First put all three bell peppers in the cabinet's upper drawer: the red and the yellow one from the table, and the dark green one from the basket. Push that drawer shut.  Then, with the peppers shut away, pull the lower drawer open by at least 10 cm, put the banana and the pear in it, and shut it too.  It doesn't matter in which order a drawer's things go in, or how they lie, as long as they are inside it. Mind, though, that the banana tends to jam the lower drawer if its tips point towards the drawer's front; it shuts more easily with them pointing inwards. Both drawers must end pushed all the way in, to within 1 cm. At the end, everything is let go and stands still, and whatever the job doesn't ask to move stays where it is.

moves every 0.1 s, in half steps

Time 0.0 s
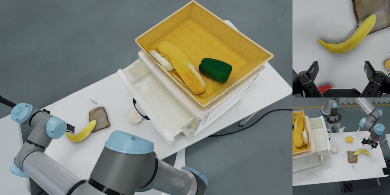C565 R359731304500600501400500508088

R494504483500488500500
R485506466500478500500
R476510446500452500500
R471508437500436500500
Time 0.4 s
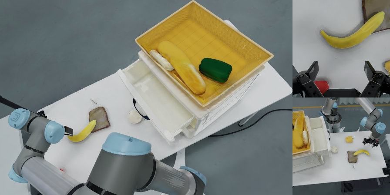C565 R356732298501600501401501488088

R473510438500422500500
R475508443500422500500
R479508451499422502500
R479506451499422502500
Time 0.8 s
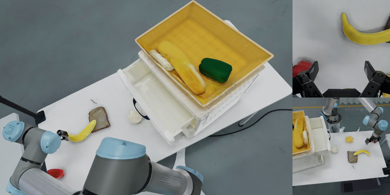C565 R352734288500600500419500442088

R480506453499422502500
R480504453500422500500
R482506454500422500500
R480506453500422500500
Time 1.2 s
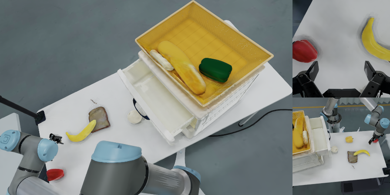C565 R348736279500600500457500410088

R481508456500422500500
R479506455500422500500
R480510453498422499500
R479514451498422499500
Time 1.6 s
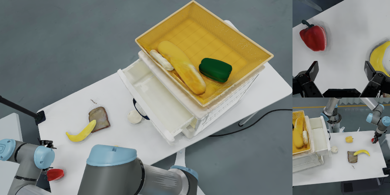C565 R345737271500600500505500400088

R478516446498422499500
R476516446500422500500
R475522438500424500500
R472526433500428500500
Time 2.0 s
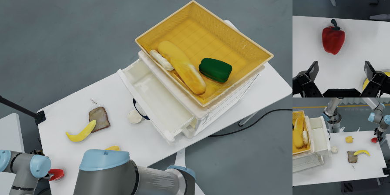C565 R340740261500600500552500415088

R478528446500452500500
R485528462500474500500
R493518484500492500500
R497510492
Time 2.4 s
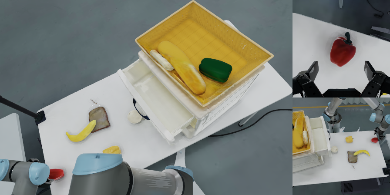C565 R337744255500600500566500425088

hold
hold
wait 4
R498516499500504500500
R499530497500506500500
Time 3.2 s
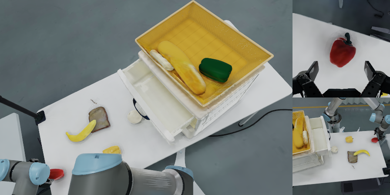C565 R337746255500600500565500424088

R499554497500514500500
R500566496498518499500
R499564497498518499500
R499552497500514500500
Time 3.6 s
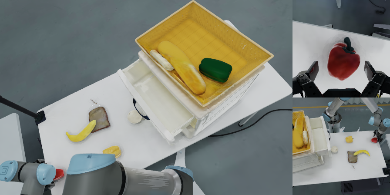C565 R337756254500600499558499418088

R500536500500508500500
R501528498
R501514498500502500460
R502506501500502500460
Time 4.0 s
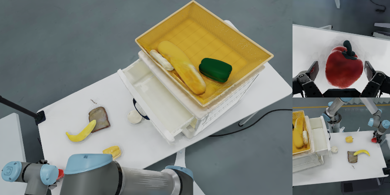C565 R336761254500600499555499417079

R502500501501502498460
R502500501501500498460
R502500501500500500460
R500502500500500500460
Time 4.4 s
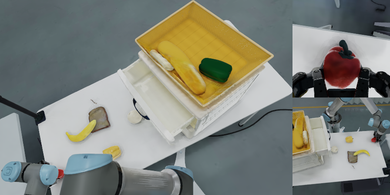C565 R337761254500600499555499417056

R502500501500500500460
R502500501500500500460
hold
hold
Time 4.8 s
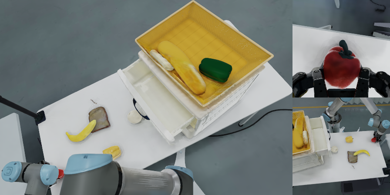C565 R336761254500600499555500417056

hold
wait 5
R504480500
R508460501
R526434510
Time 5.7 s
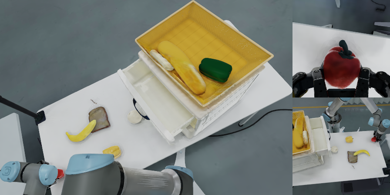C565 R338757254500600499555499417056

R538420517
R574418531
R597426538
R619428547
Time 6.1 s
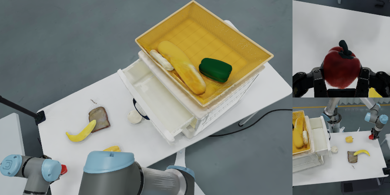C565 R351743259500600499555499417056

R623428548
R628428550
R628428550
R627428550
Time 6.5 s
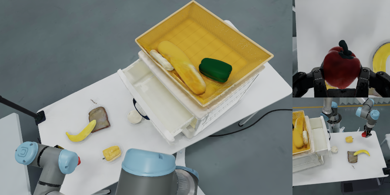C565 R374730269500600499555499417056

R627428550
R627430548500498500490
R629430549
R627430548
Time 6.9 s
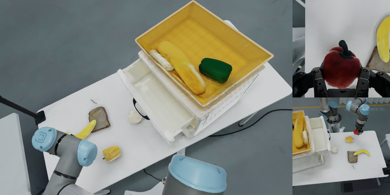C565 R398718278500600499556499417055

R628428550
R627430548
R629430549
R629430549500498500490
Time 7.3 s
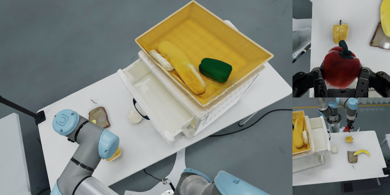C565 R421705287500600499556499417055

R627428550
R627428550
R627428550
R627428548
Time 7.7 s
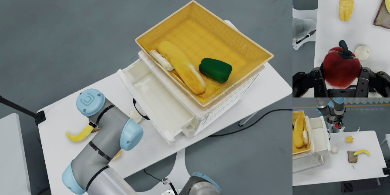C565 R444692296501600499557499418055

R627428548
R627430548
R627430548500498500490
R624430546
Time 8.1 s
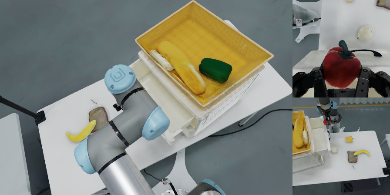C565 R468679305500600499558499418055

R622432546
R606446542
R591458536
R566488524
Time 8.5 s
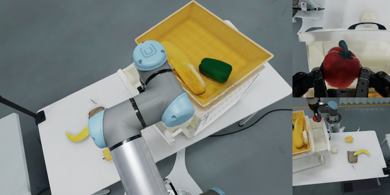C565 R486670312500600499558499418055

R553510519
R531552510
R519580507
R506618500
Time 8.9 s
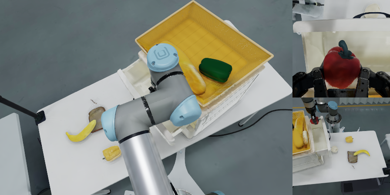C565 R492680315501600499558499418055

R504634500
R503638497
R501630498
R501606498
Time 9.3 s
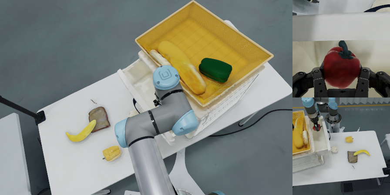C565 R492705314500600499558499418055

R501586498
R501560498
R501548498
R501532498
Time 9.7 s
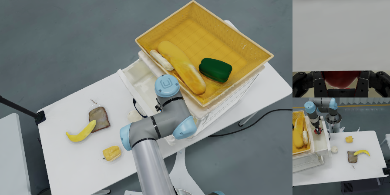C565 R492716314500600499558499418055

R501526498
R501514498500500500517
R500506500500500500517
R500500500500500500517
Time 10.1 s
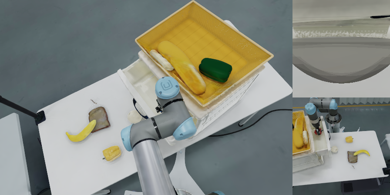C565 R492718314500600499558499418065

R500500500500500500513
hold
hold
hold
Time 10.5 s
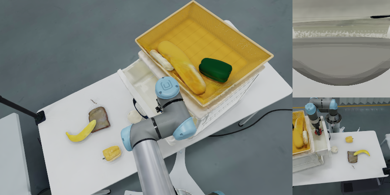C565 R492718314500600499558499418072

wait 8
R500484500
R500468500
R500434500
R500416500
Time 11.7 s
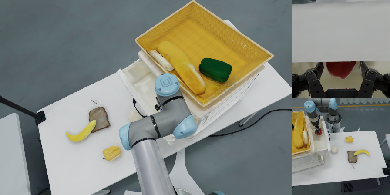C565 R492711314500600499558499418072

R493412495
R487424490
R471446480
R463462475
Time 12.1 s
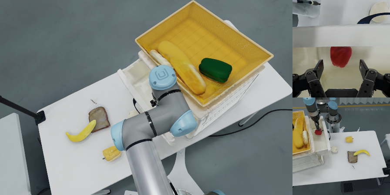C565 R489698312500600499558499419072

R457482468
R455490467
R451498461
R447502460
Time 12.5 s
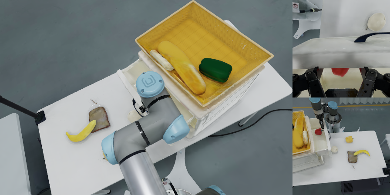C565 R480696306500600500558500419072

R456502465
R467502474
R484502485
R495502491
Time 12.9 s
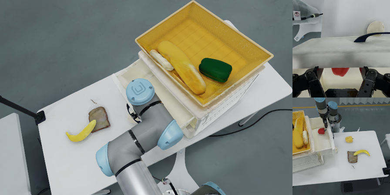C565 R475696302500600500558500419072

hold
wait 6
R501480503
R503462503
R504432506
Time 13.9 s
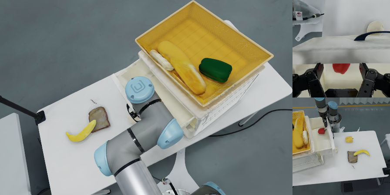C565 R475692302501600499558499418072

R504420506
R492430503500500500516
R481454499500500500516
R458494488500500500516
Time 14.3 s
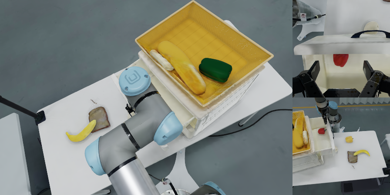C565 R473681301501600499558499418086

R441516481
R415550471500506500500
R399568467500510500500
R386582462500514500500
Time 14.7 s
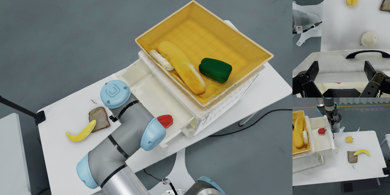C565 R458690296501600499554499416088

R382584460502514501500
R383586458500516500500
R383584458500516500500
R383584458500516500500
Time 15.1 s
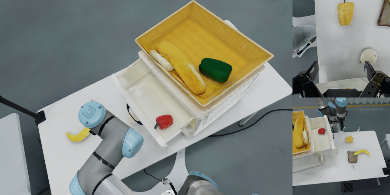C565 R436706288500600499546499411088

R381586458500516500500
R396586463500512500500
R407584468500510500500
R433592478
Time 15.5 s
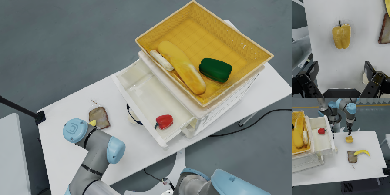C565 R417721282500600499539499408088

R453602484
R479606494
R491602496
R499578502
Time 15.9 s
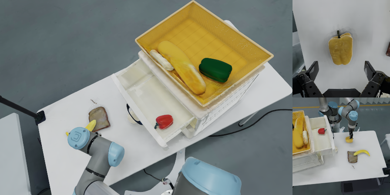C565 R413740280500600499538499408088

R500558500
R499526502
R500512500
hold
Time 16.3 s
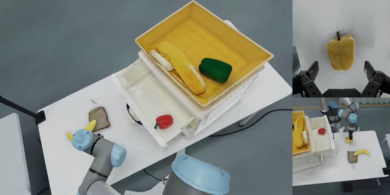C565 R413745280500600499538499408088

hold
R499516502
R499532502
R499554502
R499564502
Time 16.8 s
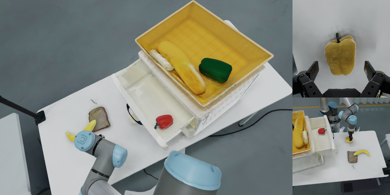C565 R413751280500600499538499408088

R499562502
R502552501
R502536501
R502526501
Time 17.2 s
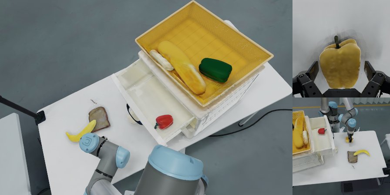C565 R413760280500600499538499408088

R499512502501500498460
R499506502501500498460
R499502502500500500460
R497500501500500500460
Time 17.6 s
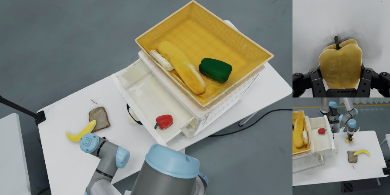C565 R413761281500600499538499408062

R500500500500500500460
R500502500500500500460
R500502500500500500460
hold
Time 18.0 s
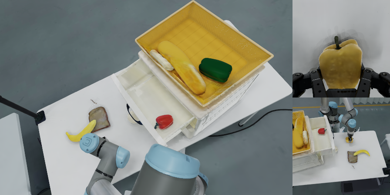C565 R413761281500600499538499408062

hold
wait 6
R502480501
R502462501
R497418501
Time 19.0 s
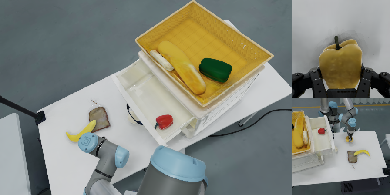C565 R413757280501600499538499408062

R497390503
R497358503
R497352501
R497346501
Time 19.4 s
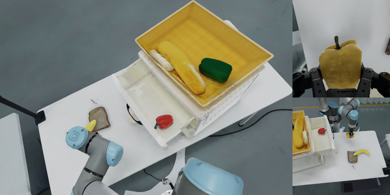C565 R413732280501600499538499408062

R497346501
R500360506
R503372510
R518396526
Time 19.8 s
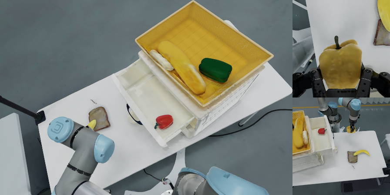C565 R414707281501600499538499408062

R527410541500498500490
R548430570500494500490
R560436588499492502490
R574442607499490502490
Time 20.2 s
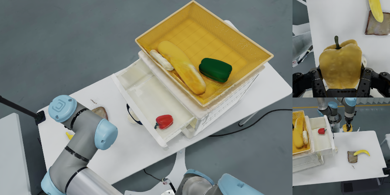C565 R423694294500600499541499409062

R577440610500488500490
R580440613500486500490
R581440616502484501490
R581442616500486500490
